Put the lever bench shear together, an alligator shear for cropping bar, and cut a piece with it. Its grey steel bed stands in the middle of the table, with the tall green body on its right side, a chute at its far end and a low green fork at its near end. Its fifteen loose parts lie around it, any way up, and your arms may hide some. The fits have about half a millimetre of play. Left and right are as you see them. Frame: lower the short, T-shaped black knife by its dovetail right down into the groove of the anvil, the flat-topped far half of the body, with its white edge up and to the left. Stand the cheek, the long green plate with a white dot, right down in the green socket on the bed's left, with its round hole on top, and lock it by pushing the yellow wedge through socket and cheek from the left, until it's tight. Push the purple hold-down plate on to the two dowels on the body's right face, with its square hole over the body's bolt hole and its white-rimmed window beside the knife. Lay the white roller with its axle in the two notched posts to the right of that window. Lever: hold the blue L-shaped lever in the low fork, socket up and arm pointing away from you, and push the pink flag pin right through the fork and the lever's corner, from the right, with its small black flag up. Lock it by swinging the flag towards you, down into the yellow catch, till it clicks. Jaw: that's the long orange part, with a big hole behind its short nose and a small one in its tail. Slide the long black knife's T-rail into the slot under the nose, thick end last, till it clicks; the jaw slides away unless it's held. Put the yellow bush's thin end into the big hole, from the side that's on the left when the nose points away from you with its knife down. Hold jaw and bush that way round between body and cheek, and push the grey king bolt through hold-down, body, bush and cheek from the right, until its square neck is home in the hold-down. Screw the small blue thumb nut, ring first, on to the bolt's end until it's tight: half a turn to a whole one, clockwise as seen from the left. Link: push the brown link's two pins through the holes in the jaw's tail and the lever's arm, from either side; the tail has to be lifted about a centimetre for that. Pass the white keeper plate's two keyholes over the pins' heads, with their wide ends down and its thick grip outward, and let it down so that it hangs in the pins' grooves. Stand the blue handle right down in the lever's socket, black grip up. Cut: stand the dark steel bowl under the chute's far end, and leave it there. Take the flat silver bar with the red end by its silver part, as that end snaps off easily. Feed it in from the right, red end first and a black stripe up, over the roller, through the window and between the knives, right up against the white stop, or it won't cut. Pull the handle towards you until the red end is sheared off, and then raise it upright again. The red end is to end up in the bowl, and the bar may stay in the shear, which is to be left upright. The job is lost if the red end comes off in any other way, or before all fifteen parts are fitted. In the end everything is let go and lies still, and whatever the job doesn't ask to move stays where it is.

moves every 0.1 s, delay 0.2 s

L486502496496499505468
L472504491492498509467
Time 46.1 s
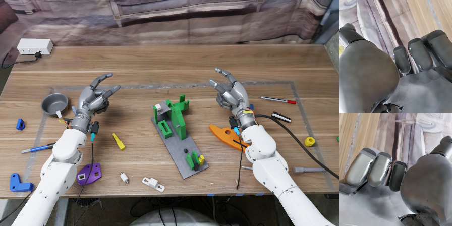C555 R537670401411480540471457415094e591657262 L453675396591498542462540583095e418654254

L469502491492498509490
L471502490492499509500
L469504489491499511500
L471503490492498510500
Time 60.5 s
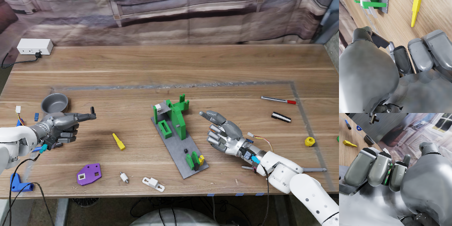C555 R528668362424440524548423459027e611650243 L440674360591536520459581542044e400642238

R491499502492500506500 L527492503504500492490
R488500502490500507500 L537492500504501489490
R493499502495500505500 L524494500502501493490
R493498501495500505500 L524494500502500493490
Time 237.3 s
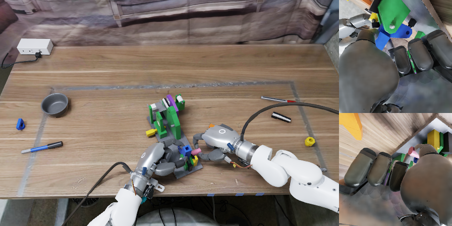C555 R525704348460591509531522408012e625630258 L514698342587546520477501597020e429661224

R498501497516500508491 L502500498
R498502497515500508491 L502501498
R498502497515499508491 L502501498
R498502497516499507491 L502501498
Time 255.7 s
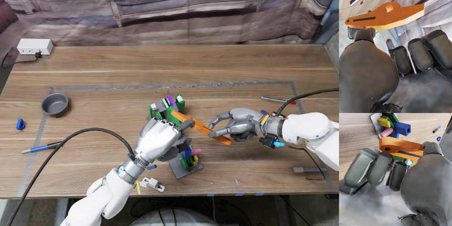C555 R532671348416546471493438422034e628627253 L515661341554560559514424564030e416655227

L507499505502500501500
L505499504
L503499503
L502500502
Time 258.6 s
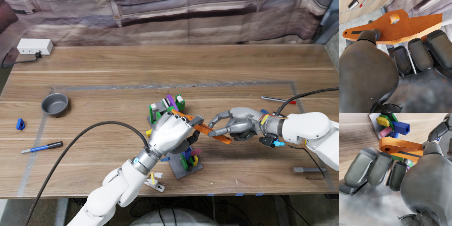C555 R532670348416546471493438422034e628627253 L523666349554559560516423562014e423659236

hold
hold
hold
hold
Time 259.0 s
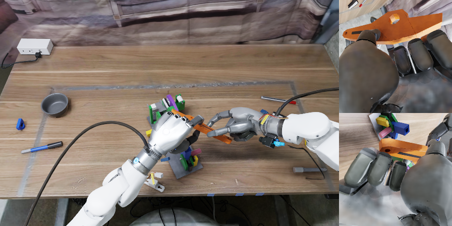C555 R532670348416546471493438422053e628627253 L523666349554559560516423561014e423659236

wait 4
R506497502
R511494503
R522488507
R530484510
R523488509
R521501512500500492477
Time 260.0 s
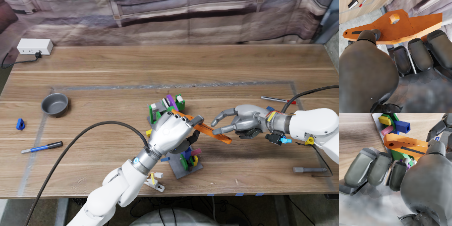C555 R537667349416546470494438422053e629624253 L523666349554559560516423561014e423659236

R522512513500498485477
R527513519501497482493e500490524
R525512518500497482500e497494525
R524511518500497482500
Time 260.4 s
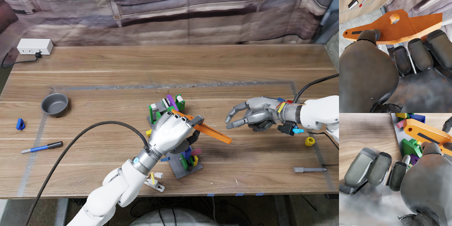C555 R547669354425558470486441421031e631619257 L523666349554559560516423561014e423659236

R524511518500496482500
R524513518500497482500
R524513517500497482500
R522513516500497482500
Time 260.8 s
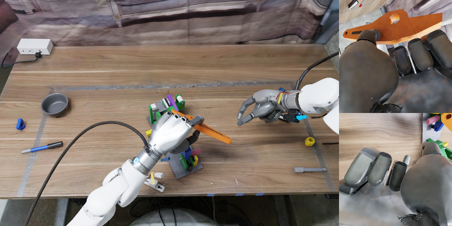C555 R558675362445577468474447419031e629616267 L523666349554559560516423561014e423659236

R523513517500497481500
R523514516499497482500
R523514516499497482500
R524515516500497482500
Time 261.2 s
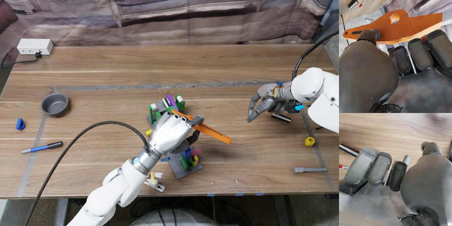C555 R568681369469589467465457417031e626615276 L523666349554559560516423561014e423659236

R523515516500497482500
R524516515499497482500
R524516515499497482500
R525516516499497481500
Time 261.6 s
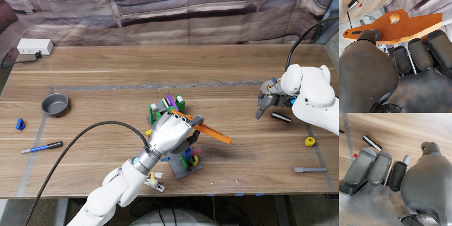C555 R579686376496595468458469414031e621615284 L523666349554559560516423561014e423659236

R525516515499497481500
R525516515499497481500
R526516515499497481500
R525516514500497482500
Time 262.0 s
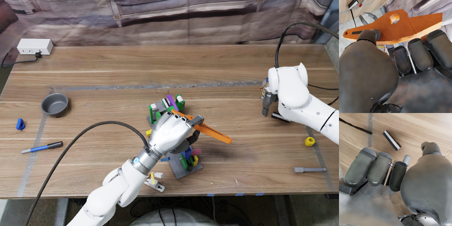C555 R589692384523592470456482412031e615617291 L523666349554559560516423561014e423659236

R523514512500498484500e485499515
R517511508499499489500e488497513
R514508507500499492500
R513508506500499493500
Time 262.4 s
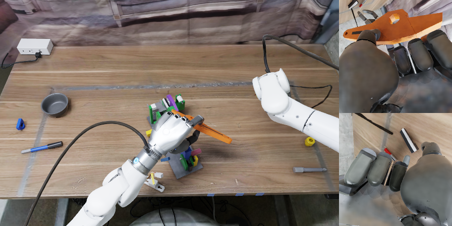C555 R597698389545585472456493410031e608618296 L523666349554559560516423561014e423659236

R510510503500499494500
R508508503500499496500
R507507502500500497500
R506506501500500497500
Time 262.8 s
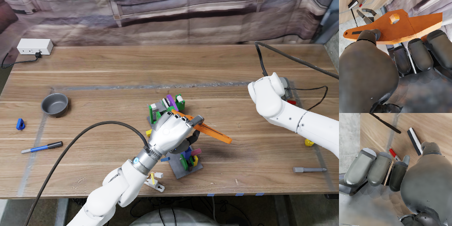C555 R602701392553581473458498409031e605619298 L523666349554559560516423561014e423659236

R505506501500500497500
R505506501500500497500
R505506501e495498504
R503504500e497497504
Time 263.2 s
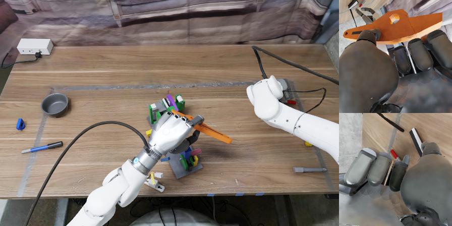C555 R604704392556578474458500409031e604620299 L523666349554559560516423561014e423659236

R502499502
R500498502
hold
hold
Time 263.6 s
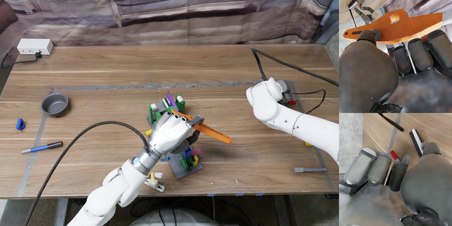C555 R605705392557578474458500409031e603620300 L523666349554559560516423561014e423659236

hold
R503506500
R505513499
R505513497
R504511496
R503509498
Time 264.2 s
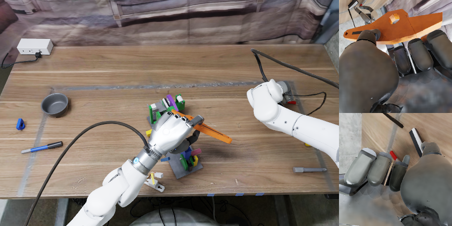C555 R606707393557578474458501409031e602621299 L523666349554559560516423561014e423659236

R503510497
R503509497
R502507497
R502507498
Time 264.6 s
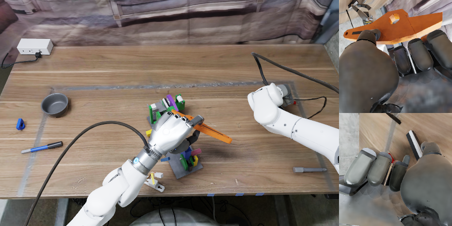C555 R607711392557578474458501409031e602622299 L523666349554559560516423561014e423659236

R502508498
R503508497
R502505498499500499469
R500502499499500499469
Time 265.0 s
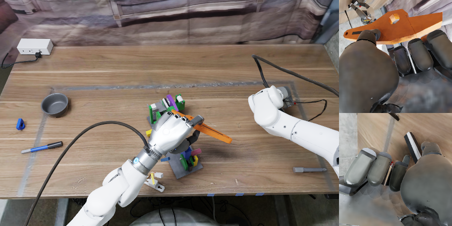C555 R608713392557578474458501409031e601623298 L523666349554559560516423561014e423659236

R500501499499500500492
R500501499500500500492
R500501499500500500492
hold
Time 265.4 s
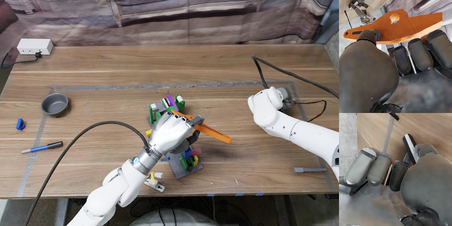C555 R609714392558577474458501409011e601624299 L523666349554559560516423561014e423659236

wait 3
L498498502492502497490
L496496505485503494490
L494493508485503494490
L494493508485504494490
L494494507485504494490
L493494509485503494490
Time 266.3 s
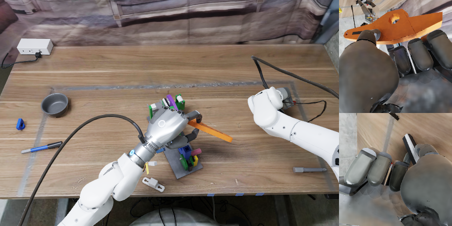C555 R609714392558577474458501409011e601624298 L522665350561564547513434574014e422658237

L493495508484503494490
L493494509484503494490
R497486497502497499492 L494494508486503495490
R493472494504494498492 L495495508487502495490
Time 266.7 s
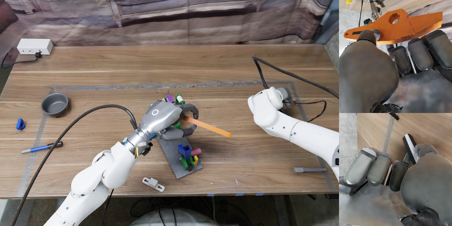C555 R609714392558577474458501409011e602623298 L520663352571566525511454588014e421658241

R491471497505495499492 L496496507490501496490
R482479496508491498492 L495496507489502496490
R478486491511487497492 L494495507486503494490
R474492484510485497492 L493495510484503494490
